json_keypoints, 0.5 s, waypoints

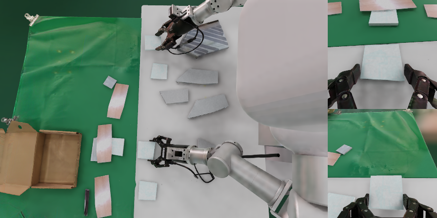R 353 -391 53, 66 13 -74, 11 -99 -8, 72. L 337 125 13, 70 0 -71, 0 -100 0, 82. Camera 279 105 990, 2 -18 -98, -100 -9 0
{"right": {"points": [273.7, -407.3, 141.7, 347.6, -345.7, 56.4, 358.1, -437.2, 49.4]}, "left": {"points": [253.5, 124.6, 98.3, 337.6, 74.2, 12.5, 337.3, 175.8, 12.7]}}

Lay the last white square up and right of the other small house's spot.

{"right": {"points": [234.4, -428.1, 99.1, 317.3, -385.4, 13.1, 318.4, -468.0, 12.8]}, "left": {"points": [258.3, 124.5, 123.1, 343.0, 66.9, 37.5, 341.8, 184.0, 37.6]}}
